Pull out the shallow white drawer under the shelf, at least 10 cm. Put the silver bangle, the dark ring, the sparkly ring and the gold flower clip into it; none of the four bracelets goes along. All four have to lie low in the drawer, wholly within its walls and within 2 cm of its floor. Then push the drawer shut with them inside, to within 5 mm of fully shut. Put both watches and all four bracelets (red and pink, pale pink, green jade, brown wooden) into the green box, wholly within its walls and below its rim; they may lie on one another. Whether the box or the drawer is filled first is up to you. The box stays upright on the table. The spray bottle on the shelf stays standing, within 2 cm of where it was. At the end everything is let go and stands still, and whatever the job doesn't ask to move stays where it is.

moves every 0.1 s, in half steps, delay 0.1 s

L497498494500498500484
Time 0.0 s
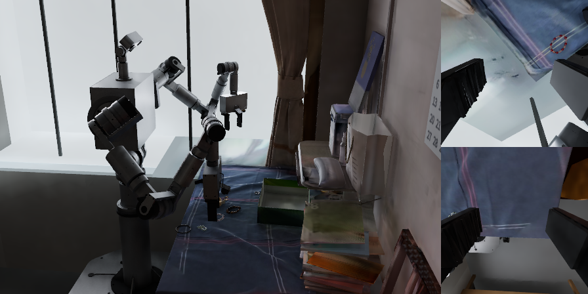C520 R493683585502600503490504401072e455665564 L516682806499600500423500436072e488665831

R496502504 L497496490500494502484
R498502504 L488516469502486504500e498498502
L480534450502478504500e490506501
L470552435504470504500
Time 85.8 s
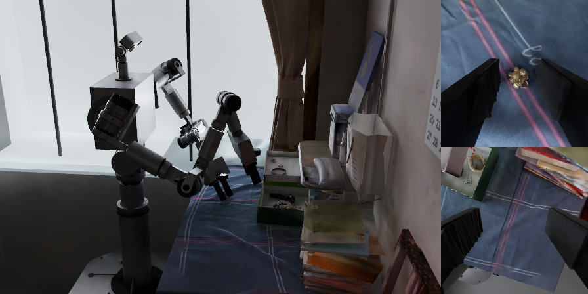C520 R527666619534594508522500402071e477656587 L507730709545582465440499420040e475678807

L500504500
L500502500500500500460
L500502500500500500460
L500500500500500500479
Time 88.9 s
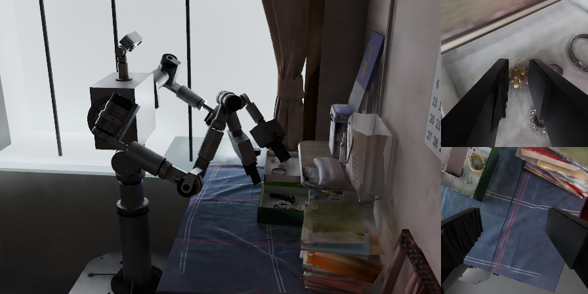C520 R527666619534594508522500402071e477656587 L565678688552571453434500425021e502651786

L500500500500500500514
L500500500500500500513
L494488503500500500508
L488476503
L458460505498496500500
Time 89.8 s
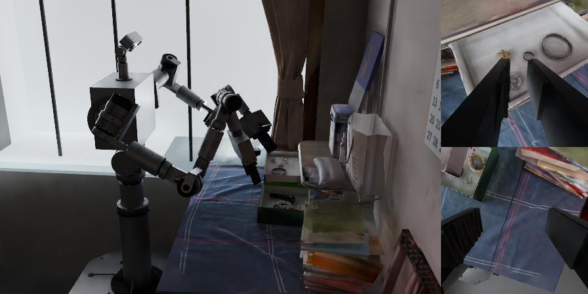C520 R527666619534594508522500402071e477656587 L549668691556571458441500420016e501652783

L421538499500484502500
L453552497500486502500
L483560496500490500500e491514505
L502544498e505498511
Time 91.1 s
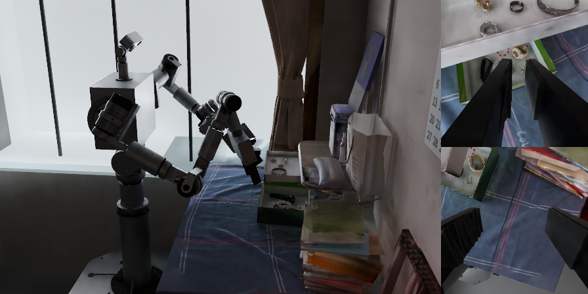C520 R527666619534594508522500402071e477656587 L539682690560572465451499413015e496657781

L558498495e522470501
L568498492e524464499
L572498492
L570498492
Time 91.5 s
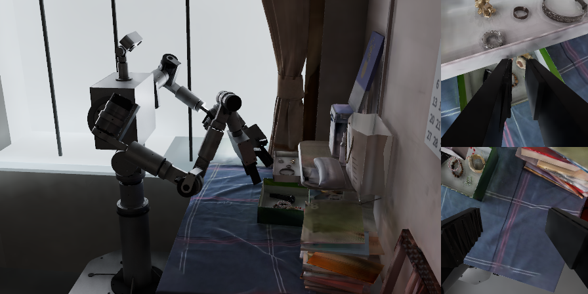C520 R527666619534594508522500402071e477656587 L552683688560572465450499413015e500652781

L566498492
L564498493
L550498494
L532498496
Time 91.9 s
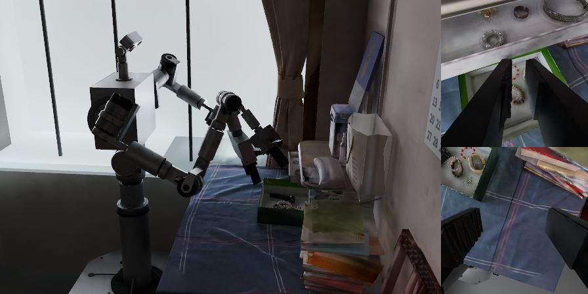C520 R527666619534594508522500402071e477656587 L566683687560572466451499413015e502647779

L514500498
hold
hold
hold
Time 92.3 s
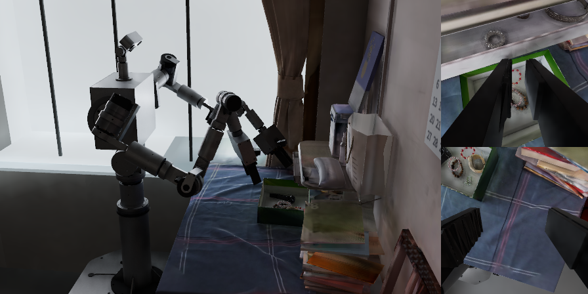C520 R527666619534594508522500402071e477656587 L569683686560572466451499413015e503645778

L502500500
L504500500
L504500500
L504500500
L506500499
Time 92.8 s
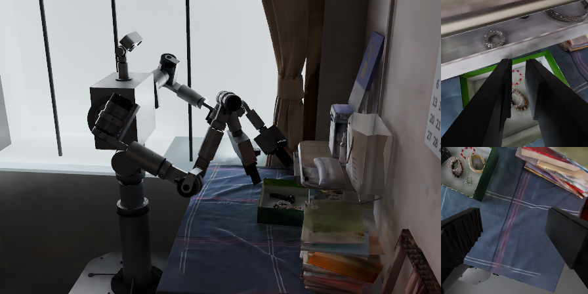C520 R527666619534594508522500402071e477656587 L570683686560572466451499413015e503645778

L506500499
L504500500
L504500500
L504500500e506486501
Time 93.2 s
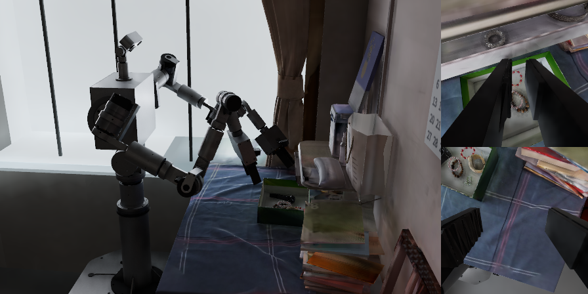C520 R527666619534594508522500402071e477656587 L571683686560572466451500413015e503645778

L504500500e508486501
L504500500
L506500499
L506498499
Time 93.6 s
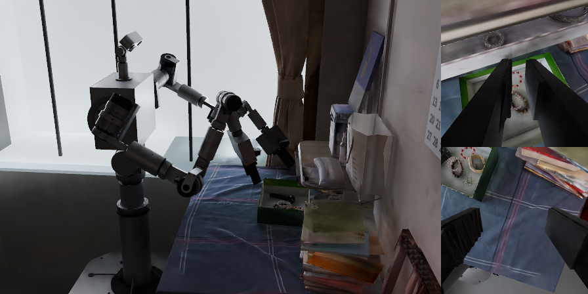C520 R527666619534594508522500402071e477656587 L572683686560572465451499413015e504643778

L504498500
L500500500
hold
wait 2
L491498507500500500530
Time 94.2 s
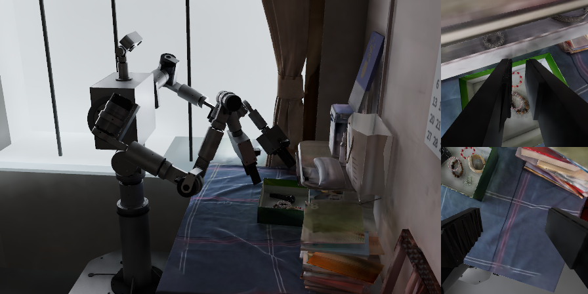C520 R527666619534594508522500402071e477656587 L572683686560572465451499413015e504643778

L479498512500500502530
L464494540502500504506
L455490568503498508500
L449486584505498511500
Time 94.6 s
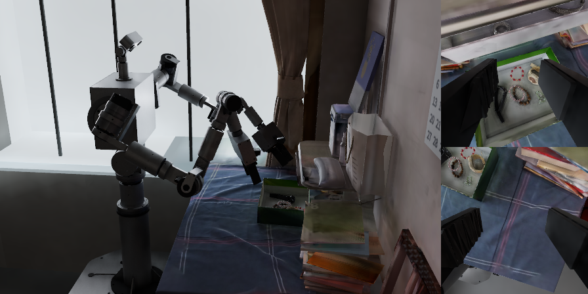C520 R527666619534594508522500402071e477656587 L566681692559574467451500413045e505644784

L451482602508498513500
L454480606508498521500
L456480608513498527500
L460478607513496523500
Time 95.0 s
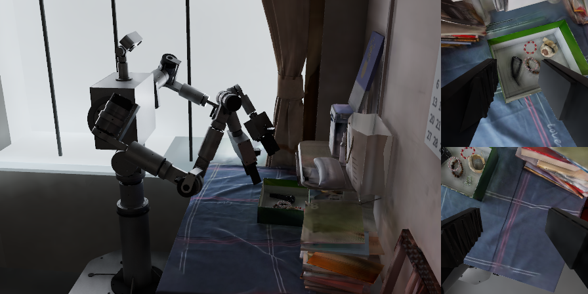C520 R527666619534594508522500402071e477656587 L555678715548584474453499412045e507645798

L460474605510498519500
L462480607508498517500
L464482607506498515500e494508555
L470490588505498511500e491512543
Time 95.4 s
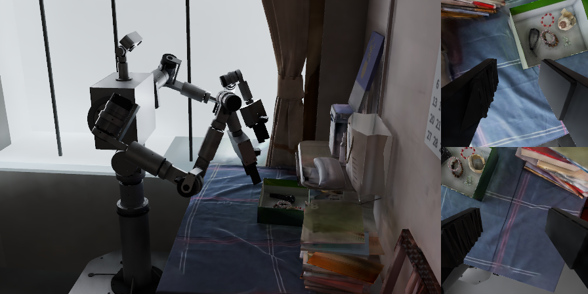C520 R527666619534594508522500402071e477656587 L548673735537591481454500411045e509643808

L477496565503498508500
L485502544
L493508525500500502500
L497506512
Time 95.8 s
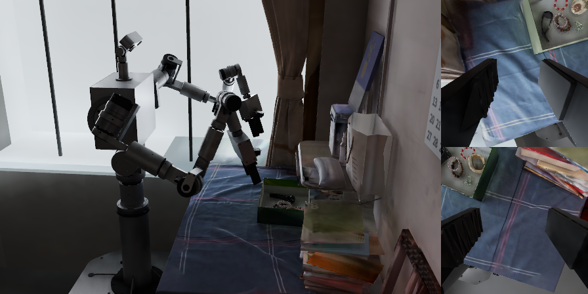C520 R527666619534594508522500402071e477656587 L543672751531594484455499411045e507645817

L498502502
hold
hold
hold
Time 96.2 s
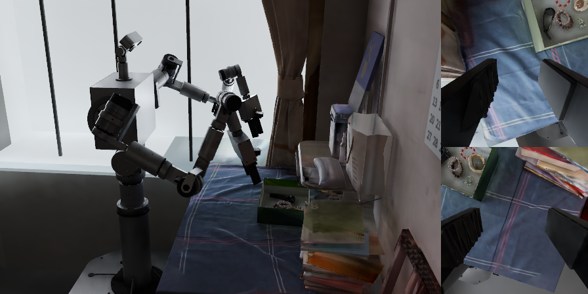C520 R527666619534594508522500402071e477656587 L542673752531594484454500411045e506645818

hold
hold
hold
hold
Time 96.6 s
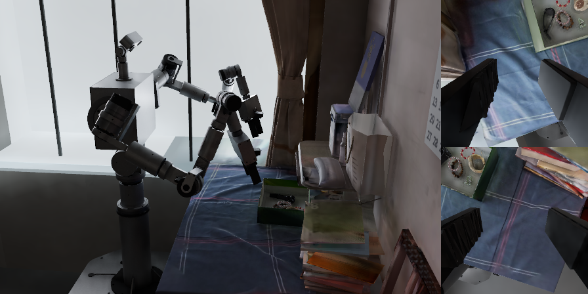C520 R527666619534594508522500402071e477656587 L542673752531594484454500411045e506645818

hold
hold
hold
hold
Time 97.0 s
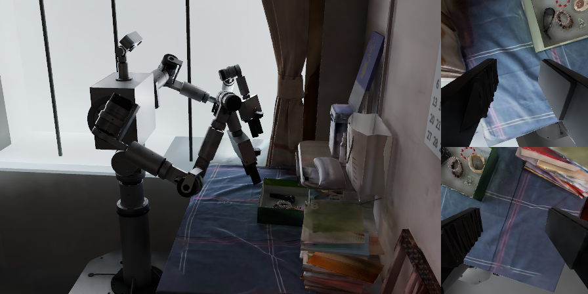C520 R527666619534594508522500402071e477656587 L542673752531594484454500411045e506645818

hold
hold
hold
hold
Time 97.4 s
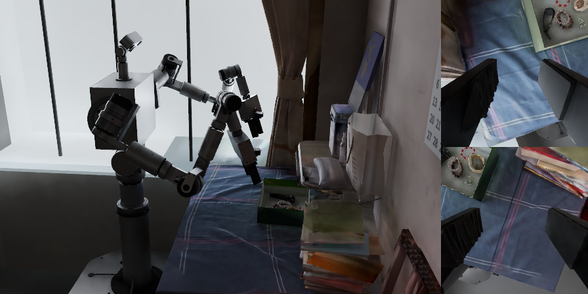C520 R527666619534594508522500402071e477656587 L542673752531594484454500411045e506645818

done
